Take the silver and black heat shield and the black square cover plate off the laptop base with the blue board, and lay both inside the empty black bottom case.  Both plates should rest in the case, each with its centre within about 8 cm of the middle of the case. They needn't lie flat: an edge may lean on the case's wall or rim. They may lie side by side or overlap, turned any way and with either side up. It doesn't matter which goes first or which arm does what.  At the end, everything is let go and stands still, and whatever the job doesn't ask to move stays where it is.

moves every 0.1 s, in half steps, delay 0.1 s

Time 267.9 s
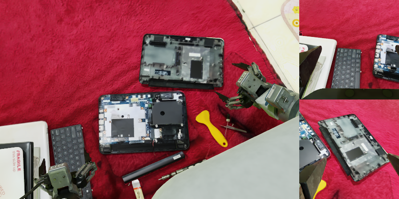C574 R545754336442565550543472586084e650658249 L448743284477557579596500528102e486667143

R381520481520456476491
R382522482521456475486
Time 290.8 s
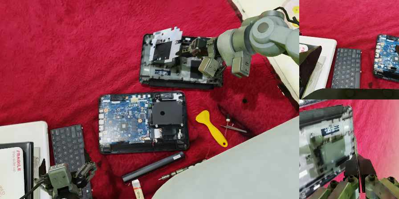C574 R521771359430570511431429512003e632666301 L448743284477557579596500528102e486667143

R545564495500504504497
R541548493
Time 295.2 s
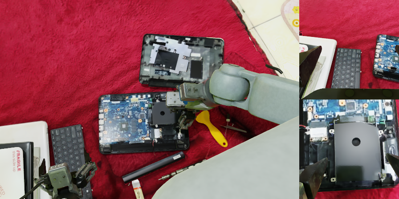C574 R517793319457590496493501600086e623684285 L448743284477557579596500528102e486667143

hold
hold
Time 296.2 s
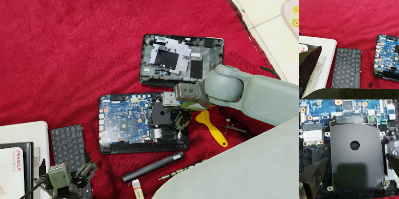C574 R515796319457590496494502600086e619686285 L448743284477557579596500528102e486667143

R499500502501500503495
R499500502501500503495
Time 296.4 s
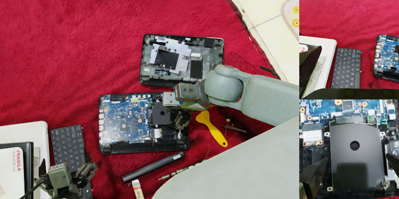C574 R515796320456590496494501600085e619686285 L448743284477557579596500528102e486667143

R503502499500500500492
R500500500500500500492
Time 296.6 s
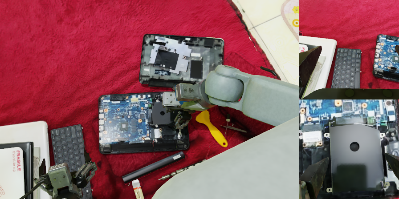C574 R515796320456590496494501600080e619686285 L448743284477557579596500528102e486667143

R500500500500500500492
R501502498500500500492
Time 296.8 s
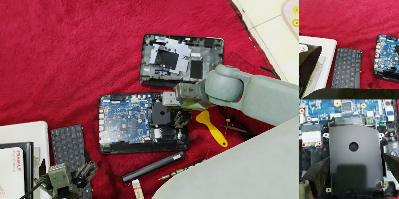C574 R515796320456590497494501600075e619686285 L448743284477557579596500528102e486667143

R502502496500500500492
R503502495500500500492
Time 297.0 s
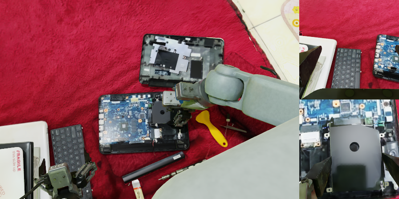C574 R515796321456590497494500600071e619686285 L448743284477557579596500528102e486667143

R501502494498500499492
R501502494498500499495
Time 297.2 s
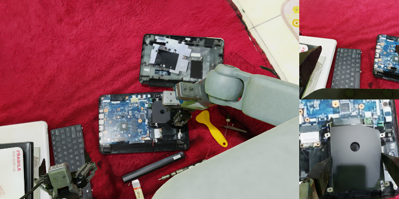C574 R515796321456590497494501600071e619686285 L448743284477557579596500528102e486667143

R501502494500498500495
R501494494500498500506
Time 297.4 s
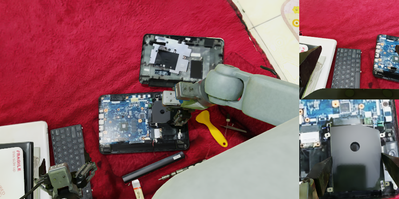C574 R515796321456590497494500600071e619686285 L448743284477557579596500528102e486667143

R501486494
R505460498
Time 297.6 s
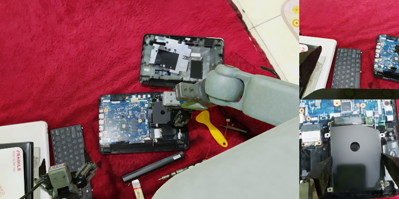C574 R516796319457590496494501600071e621685285 L448743284477557579596500528102e486667143

R505436503
R498450508
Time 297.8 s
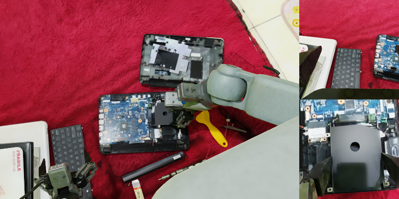C574 R518790319458591496494501600071e623684285 L448743284477557579596500528102e486667143

R489476504
R491492500
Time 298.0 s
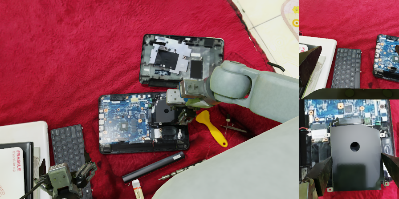C574 R518788319457590496494501600071e624683285 L448743284477557579596500528102e486667143

R492494503
R491492505
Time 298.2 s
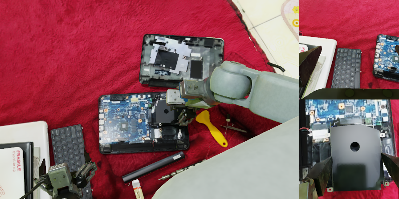C574 R518788319457590496494501600071e624683285 L448743284477557579596500528102e486667143

R491492505
R494494504
R496496503
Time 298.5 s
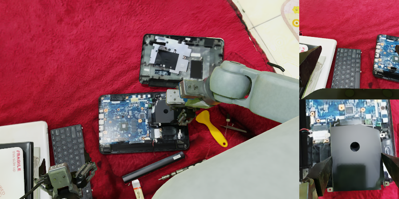C574 R517788319457590496493501600071e624683285 L448743284477557579596500528102e486667143

R496496503
hold
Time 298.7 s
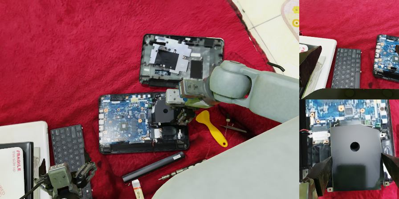C574 R517788320457590496493501600071e624683285 L448743284477557579596500528102e486667143

hold
hold
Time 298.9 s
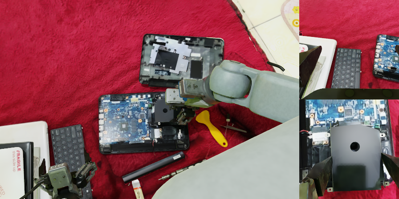C574 R517788320457590496493501600071e624683285 L448743284477557579596500528102e486667143

hold
R508488515498502499500
R515476529
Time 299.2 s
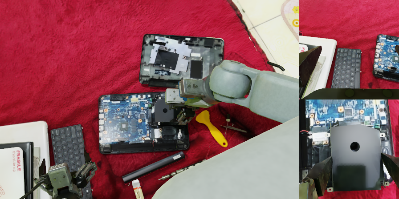C574 R517787320457590495494502600071e625682286 L448743284477557579596500528102e486667143

R525470554500504500500
R531472561
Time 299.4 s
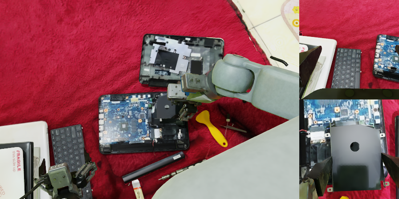C574 R519784324456590495495503600071e626680288 L448743284477557579596500528102e486667143

R530480558500504500500
R535492561
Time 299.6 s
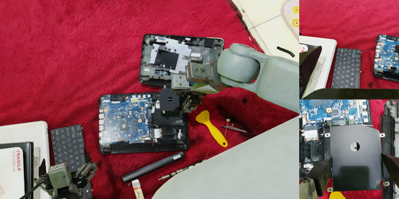C574 R521781330456590496496503600071e627679290 L448743284477557579596500528102e486667143

R538498565496504498500
R544500574497506496500
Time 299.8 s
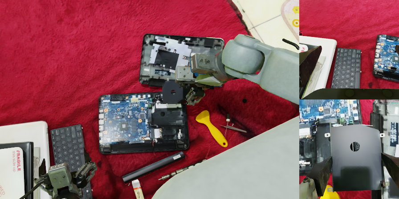C574 R524780335456589494496504600071e627677292 L448743284477557579596500528102e486667143

R544504576499506497500
R543508572499506497500
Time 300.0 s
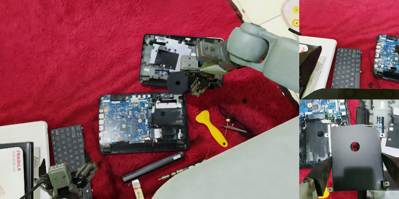C574 R528779343456589495498505600071e627676294 L448743284477557579596500528102e486667143

R543512572497506496500
R529508547
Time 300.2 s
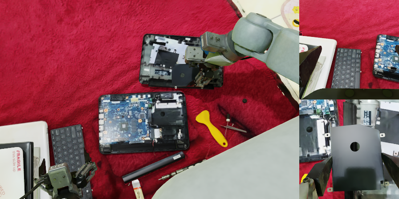C574 R531780349456590494499506600071e626676297 L448743284477557579596500528102e486667143

R529514547498504499500
R531522550497504501500
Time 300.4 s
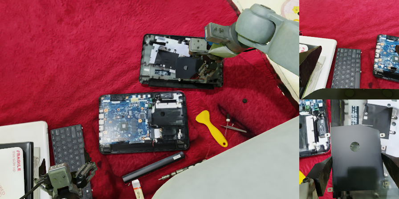C574 R532780353455589494499506600071e624676299 L448743284477557579596500528102e486667143

R542526562497506496500
R528518540497504496500
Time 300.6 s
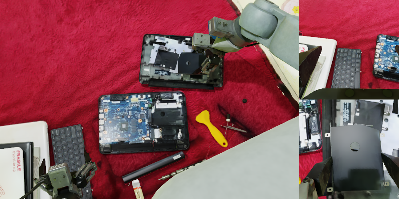C574 R536783359456589494501507600071e623676301 L448743284477557579596500528102e486667143

R517526524
R514536513498502499500
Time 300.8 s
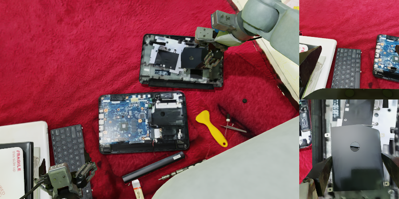C574 R537784362455589494501507600071e621676302 L448743284477557579596500528102e486667143

R517538510
R516532512
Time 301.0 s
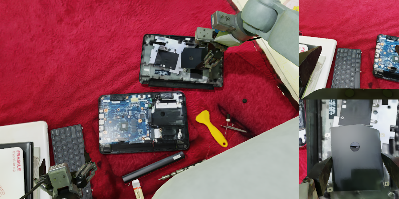C574 R538787363455589494502508600071e619677303 L448743284477557579596500528102e486667143

R514526509499504497500
R511518505
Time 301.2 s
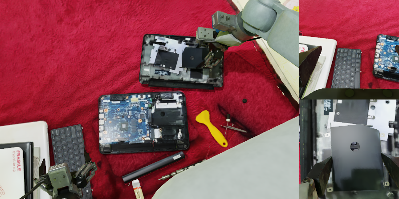C574 R538790364455589494503508600071e617678303 L448743284477557579596500528102e486667143

R509516504
R507516503
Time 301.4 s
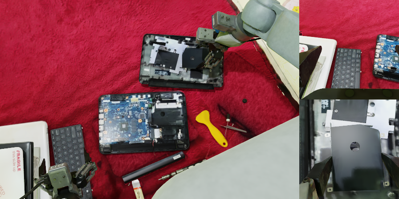C574 R538791364456589494503508600071e617678303 L448743284477557579596500528102e486667143

R508520502
R508520502
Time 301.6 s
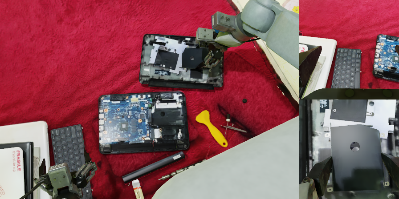C574 R538792364455589494503508600071e616679303 L448743284477557579596500528102e486667143

R508518502
R508512502499500497515
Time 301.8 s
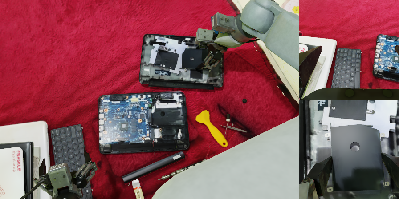C574 R538793364455589494503508600071e615679303 L448743284477557579596500528102e486667143

R508508502499500497515
R508506502500502500512
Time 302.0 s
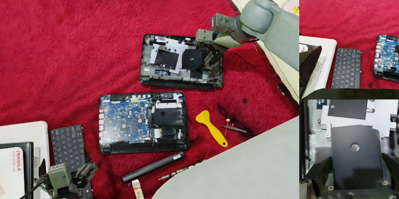C574 R538793364456590494503508600082e615679304 L448743284477557579596500528102e486667143

R507506499
R510506498
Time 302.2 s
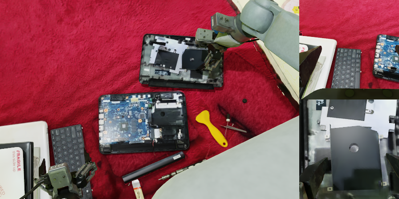C574 R539794364455589494504508600086e615679303 L448743284477557579596500528102e486667143

R506504501
R504502500
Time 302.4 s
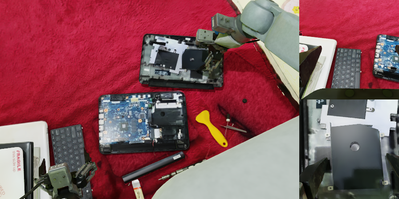C574 R539794364456589494504508600086e615679303 L448743284477557579596500528102e486667143

hold
hold
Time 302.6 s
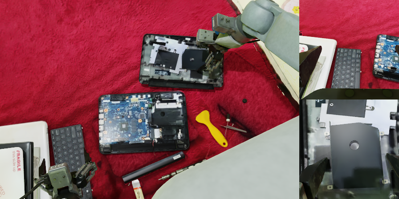C574 R539794364456590494504509600086e615679303 L448743284477557579596500528102e486667143

hold
hold
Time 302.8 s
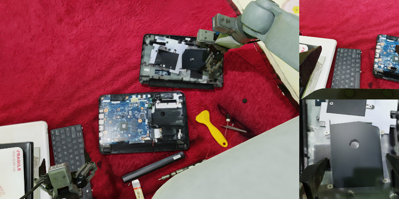C574 R540794364456590494504508600086e615679303 L448743284477557579596500528102e486667143

R499480502
R499460502
R497428501500498500507
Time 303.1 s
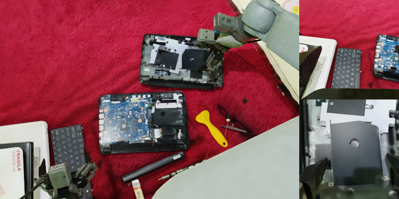C574 R540791365456590494505509600086e617678303 L448743284477557579596500528102e486667143

R496410498500498500507
R497398501502498501510
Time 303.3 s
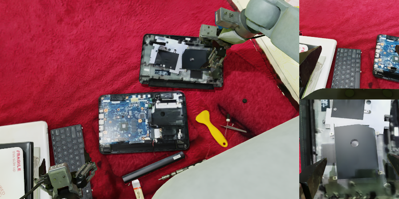C574 R541782365457590494505509599091e622675303 L448743284477557579596500528102e486667143

R499394497501496503506
R499408497501496503507
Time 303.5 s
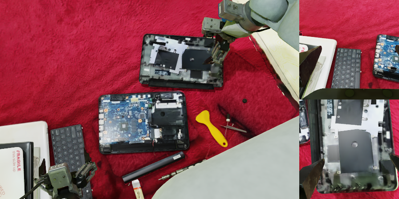C574 R542772365457590494505509599096e626671303 L448743284477557579596500528102e486667143

R498422499
R495458496
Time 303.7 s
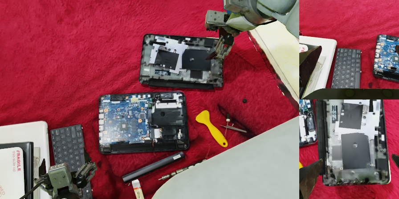C574 R542764365457590494505509599099e629667303 L448743284477557579596500528102e486667143

R495486497
R495500496
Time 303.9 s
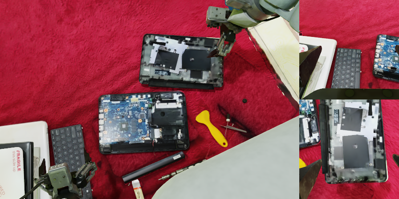C574 R542762365456590494504508600100e630666303 L448743284477557579596500528102e486667143

R495500496
R495500496
R497500496
R497500496
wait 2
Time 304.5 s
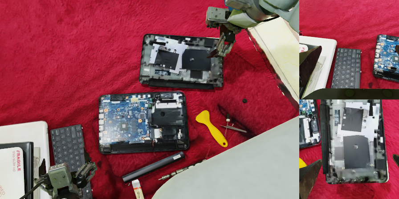C574 R542762365456590494504509600100e630667303 L448743284477557579596500528102e486667143

hold
hold
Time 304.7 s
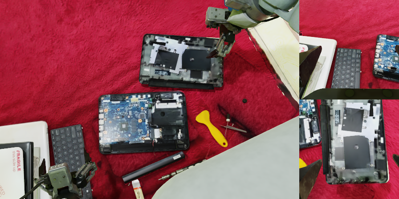C574 R542762365456590494504509600100e630667303 L448743284477557579596500528102e486667143

hold
hold
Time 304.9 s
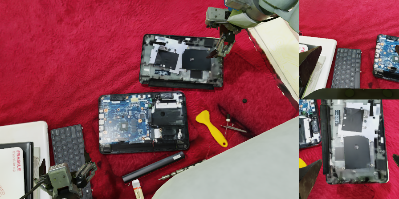C574 R542762365456590494504509600100e630667303 L448743284477557579596500528102e486667143

hold
hold
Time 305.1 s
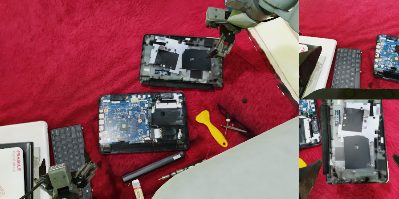C574 R542762365456590494504509600100e630667303 L448743284477557579596500528102e486667143

hold
hold
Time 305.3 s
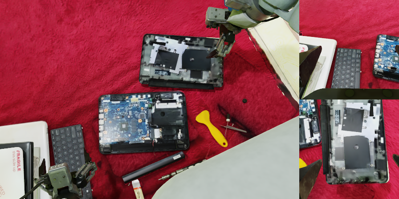C574 R542762365456590494504509600100e630667303 L448743284477557579596500528102e486667143

hold
hold
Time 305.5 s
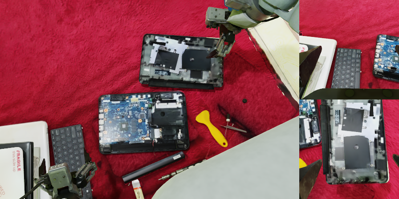C574 R542762365456590494504509600100e630667303 L448743284477557579596500528102e486667143

hold
hold
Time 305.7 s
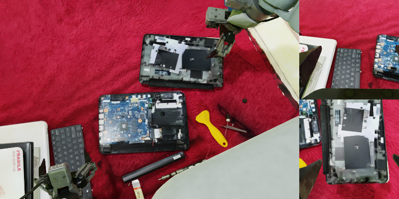C574 R542762365456590494504509600100e630667303 L448743284477557579596500528102e486667143

done
